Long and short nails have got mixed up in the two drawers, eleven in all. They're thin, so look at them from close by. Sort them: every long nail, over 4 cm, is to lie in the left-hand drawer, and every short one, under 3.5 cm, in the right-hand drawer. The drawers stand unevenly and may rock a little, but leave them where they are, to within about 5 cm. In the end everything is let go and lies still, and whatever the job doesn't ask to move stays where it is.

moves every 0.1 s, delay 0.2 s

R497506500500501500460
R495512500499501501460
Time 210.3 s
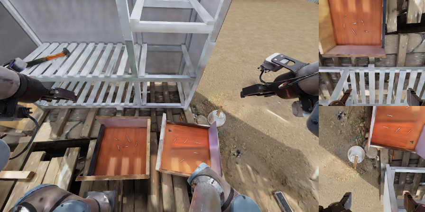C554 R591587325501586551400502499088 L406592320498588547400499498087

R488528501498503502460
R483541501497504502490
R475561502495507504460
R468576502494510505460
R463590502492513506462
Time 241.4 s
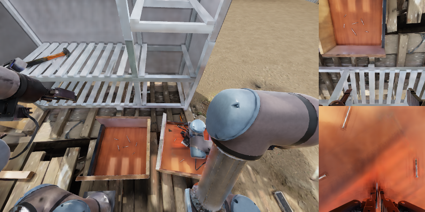C554 R554721324502600510424495565004 L406592320498588547400499498087

R500500500500500500512
R499499500
R499498499
hold
hold
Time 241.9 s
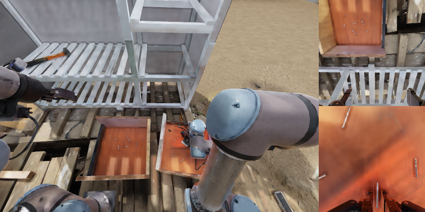C554 R554721324502600510424495565016 L406592320498588547400499498087

hold
hold
hold
hold
hold
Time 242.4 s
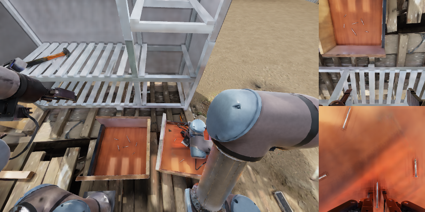C554 R554720324502600510424495565016 L406592320498588547400499498087

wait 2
R501500499
R501498499499500499500
R501498499
R500498500
R500499501500500499492
R500499501500500500492
R500500501500500500492
R500501501
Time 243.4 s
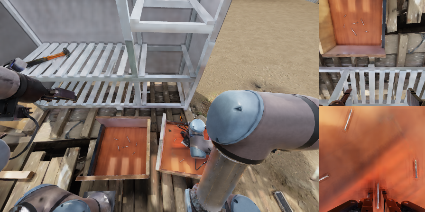C554 R554720324502600509424496565016 L406592320498588547400499498087

hold
R499502501
R499502501
R499502500
hold
hold
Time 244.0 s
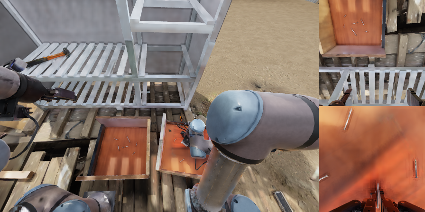C554 R554720324502600509424496565008 L406592320498588547400499498087

hold
R500502500
R500502501
R500502501
hold
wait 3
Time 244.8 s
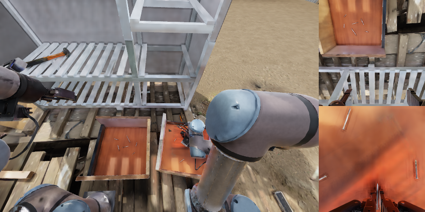C554 R554721324502600509424496565008 L406592320498588547400499498087

hold
R500500500500500500492
R501500500500499500492
R500500500500500500492
hold
R500497499
R500495499
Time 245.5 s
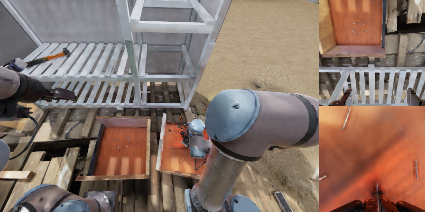C554 R554721324502600509424496565001 L406592320498588547400499498087

R499488499
R498482500
R495478501
R494477502
R495481502
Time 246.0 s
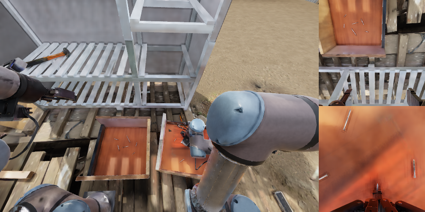C554 R553718324502600509424496565001 L406592320498588547400499498087

R496487502
R498492501
R499496501
R500497500
hold
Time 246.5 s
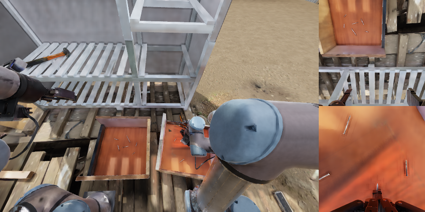C554 R552714324502600508424496565001 L406592320498588547400499498087

hold
hold
hold
hold
hold
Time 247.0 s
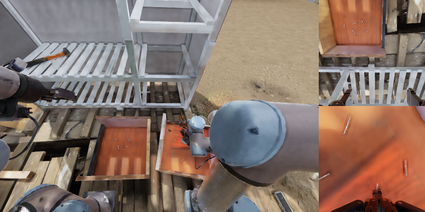C554 R552713325502600509424496565001 L406592320498588547400499498087

hold
R500495500
R499489500
R496475499
R494462499
R484444498500501500499
R475431496500502501499
R459423492
R446419489500503502499
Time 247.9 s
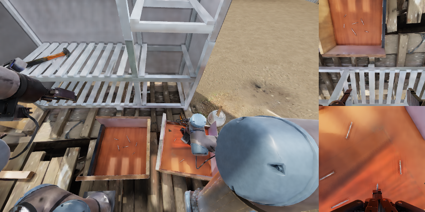C554 R550703324502600508424496565001 L406592320498588547400499498087

R431423486500503502499
R420428483500503502499
R410439481500503502499
R404449479500504502499
R398462478500504503499
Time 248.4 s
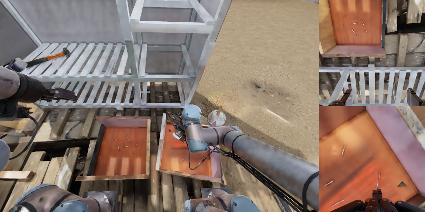C554 R531681320501600508426495567001 L406592320498588547400499498087

R395472477500504503499
R392482477500504503499
R390490477499504503499
R389496476499504503499
R388501476499504503499
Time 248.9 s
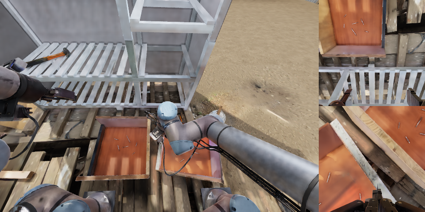C554 R500671314498600508429493570001 L406592320498588547400499498087

R390512476499504503499
R392522477499504502499
R400541479499504502499
R407556481499504502499
R425572484500503502499
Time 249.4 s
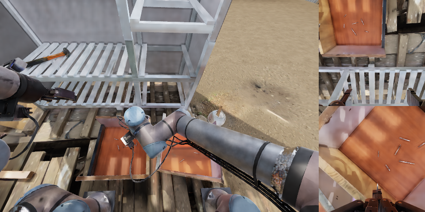C554 R468674308496600507433492573001 L406592320498588547400499498087

R441583487500503502499
R460586491500502502499
R476585494
R487578497499502502499
R494571498
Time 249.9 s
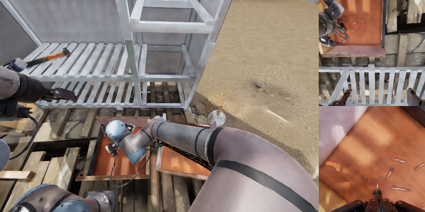C554 R449696304495600507435491575001 L406592320498588547400499498087

R498560498
R499550499
R500538499
R500528499
R500519499
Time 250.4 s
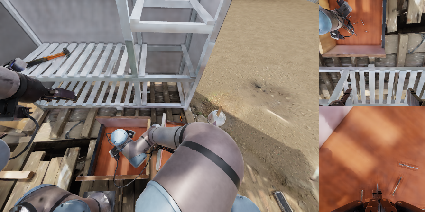C554 R447714303493600507436491576001 L406592320498588547400499498087

R500512499
R500507499500500500514
R500504499500500500508
R500503499500500500508
R500502499500500500508
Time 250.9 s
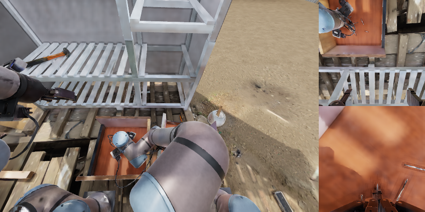C554 R447719303493600507436490576001 L406592320498588547400499498087

hold
hold
hold
hold
hold
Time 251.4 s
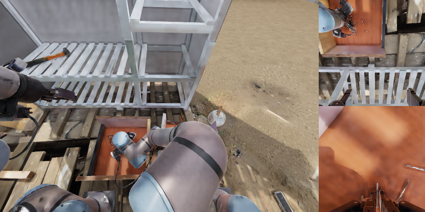C554 R447719303493600507436491576009 L406592320498588547400499498087

R502496500
R505493500
R514491500
R522488501
R529492501
R532495501
R527500501
R522503501
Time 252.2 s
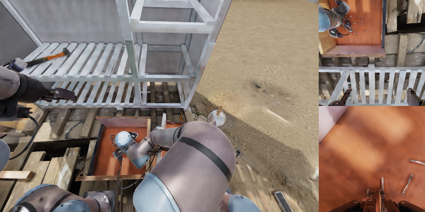C554 R452717303494600507436491576009 L406592320498588547400499498087

R514503501
R508502501
R504500501
R502499501
R501498501
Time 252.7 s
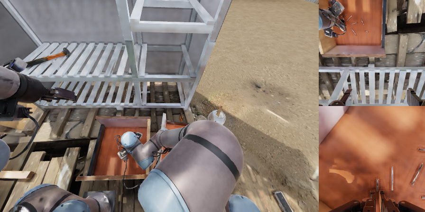C554 R458718302493600507436491576009 L406592320498588547400499498087

R500498501
hold
hold
hold
hold
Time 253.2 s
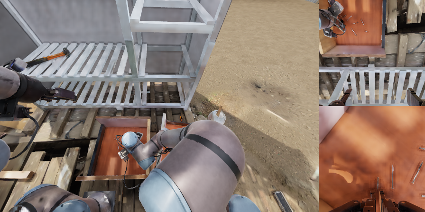C554 R458718303493600507436490577009 L406592320498588547400499498087

hold
R498502499500501499500
R496503498
R494505497500502500500
R493507495500503500500
R494507495
R494506496
R496505497
R497504498
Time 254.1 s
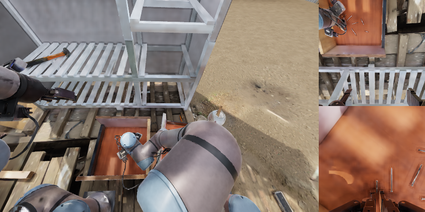C554 R456719302493600507438490578009 L406592320498588547400499498087

R498504498
R499504499
R500504499
R500504499
R500504500
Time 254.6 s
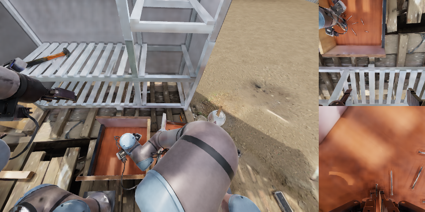C554 R456720301493600507439490578009 L406592320498588547400499498087

R500504500
R500504500
R500504500
R500504499
R500504499
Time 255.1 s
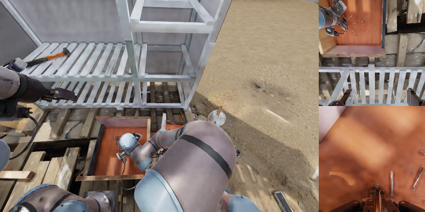C554 R455720301493600507439490578009 L406592320498588547400499498087

R500504499
R500504499
R500503500
R500503500
R500503500
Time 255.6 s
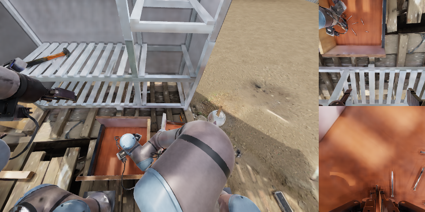C554 R455721301493600507439490578009 L406592320498588547400499498087

R500503500
R500503500
R500503500
R500503500500500500491
R500503499500500500491
R500499499500500499490
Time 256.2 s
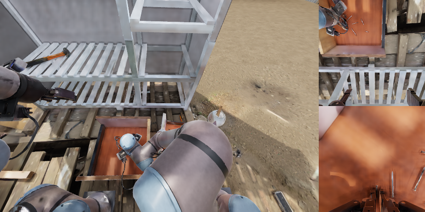C554 R455722302493600507439490578009 L406592320498588547400499498087

R501496498
R500500500500500500500
hold
hold
hold
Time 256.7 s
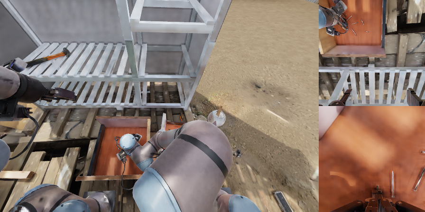C554 R455722301494600507438490578001 L406592320498588547400499498087

R500501500
R500501500
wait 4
R501498499
R501495499
R502489497
R504483495
R505479493
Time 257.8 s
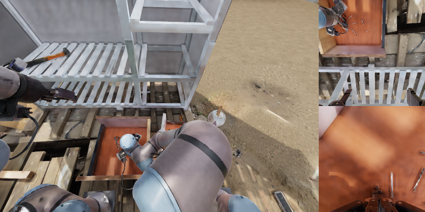C554 R455722301493599507438490578001 L406592320498588547400499498087

R506479492
R505484493
R504489494
R503493496
R502496497
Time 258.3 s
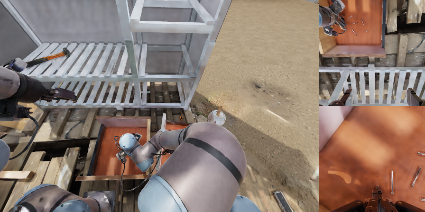C554 R456716300493599507439490578001 L406592320498588547400499498087

R501497498
R501498498
R501498499
hold
hold
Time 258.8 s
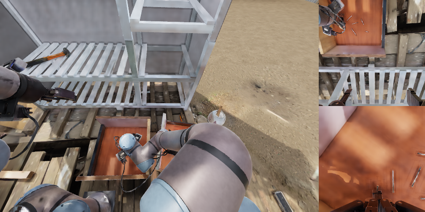C554 R457715299493599507439490578001 L406592320498588547400499498087

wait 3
R500494500
R500488500
R500472500500496499499
R500458500501492499499
R499437501501485498499
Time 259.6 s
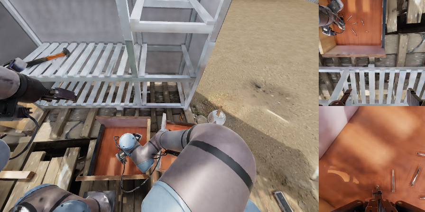C554 R457713299493600507438490578001 L406592320498588547400499498087

R499420501502479497499
R506408502502472496499
R513401502502467495499
R532407505501463494499
R550415507501460494499
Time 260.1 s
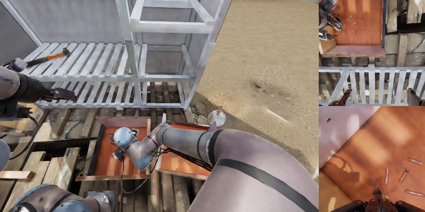C554 R457692299495600507424492564001 L406592320498588547400499498087

R569438510501458494499
R583459512501456494499
R592478512501454493499
R596490513500453493499
R598496513500453493499
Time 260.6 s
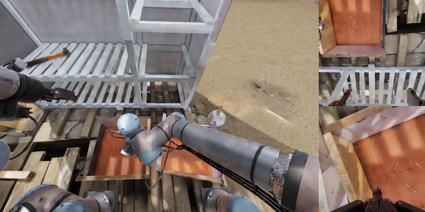C554 R475672302498600507404496526001 L406592320498588547400499498087

R598499513499453493499
R598501512499452493499
R598503512499452492499
R598508512498452492499
R598513512498453492499
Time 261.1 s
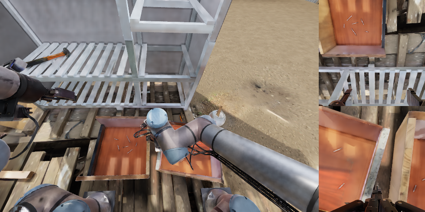C554 R505671306502600507403504477001 L406592320498588547400499498087

R597523512497453493499
R595531512497454493499
R592543512497455494499
R589552511497456494499
R581563510497458494499
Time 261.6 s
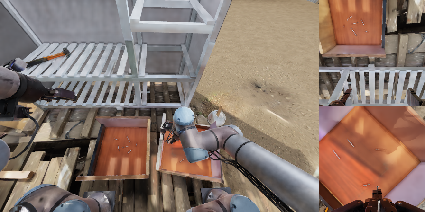C554 R536678311507600507429509430001 L406592320498588547400499498087

R575572509496460494499
R562576507496465494499
R552578505497469495499
R539574503497475496499
R529569501498480497499
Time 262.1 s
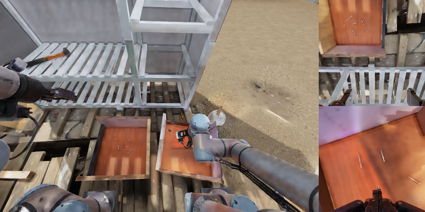C554 R556697314510599507459510409001 L406592320498588547400499498087

R519560500498486498499
R512552500499492499499
R507539499499495499499
R504529499
R503519499
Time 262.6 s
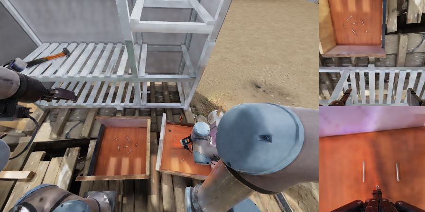C554 R563715314511599507475509404001 L406592320498588547400499498087

R502511500
R502506500500500500514
R501503500500500500508
R501502500500500500508
R501502500500500500508
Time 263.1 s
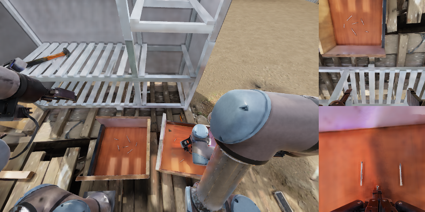C554 R563720314511599506476509403001 L406592320498588547400499498087

hold
hold
hold
hold
hold
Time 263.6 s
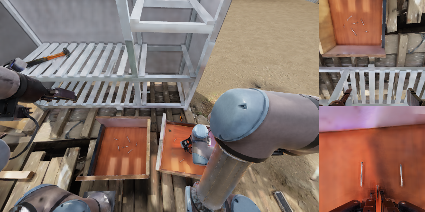C554 R564720314511599506476509403009 L406592320498588547400499498087

hold
R503496501
R506494501500500499500
R512492507499501497500
R517492513499501494500
R520494518498501493500
R522496522498501492500
R520499517499501494500
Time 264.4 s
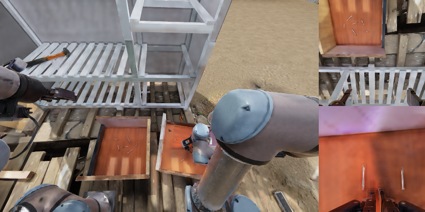C554 R567719316515599505476509403009 L406592320498588547400499498087

R517502511499500496500
R513504506
R511505503
R507504502
R505503502
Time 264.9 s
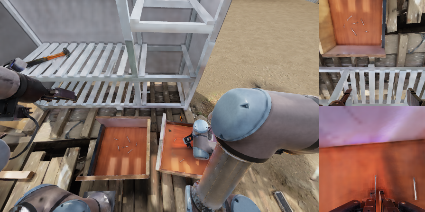C554 R572719319519598504476508403009 L406592320498588547400499498087

R503502501
R502502501
R501502501
R501502501
hold
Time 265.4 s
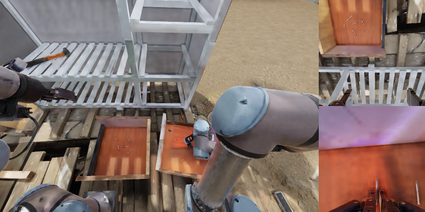C554 R573720319519598504476508403009 L406592320498588547400499498087

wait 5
R500501501
hold
hold
hold
hold
